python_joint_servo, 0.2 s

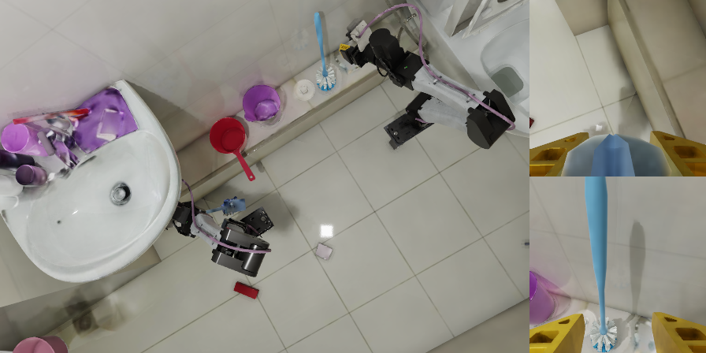R joints 14 52 28 -6 0 0, 304 -274 423, 84 21 -49, 25 -97 0, 44. L joints 34 61 15 -14 -14 -31, 159 509 269, 25 47 -84, 92 -37 7, 38. Camera -105 62 1665, 16 8 -98, -53 -83 -16
right.servo_j([0.248, 0.905, 0.494, -0.104, 0.004, -0.006])
right.gripper.move(0.044)
left.servo_j([0.601, 1.071, 0.265, -0.253, -0.251, -0.538])
left.gripper.move(0.038)

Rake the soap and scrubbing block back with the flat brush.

right.gripper.move(0.045)
left.servo_j([0.594, 1.070, 0.269, -0.263, -0.250, -0.542])
left.gripper.move(0.000)
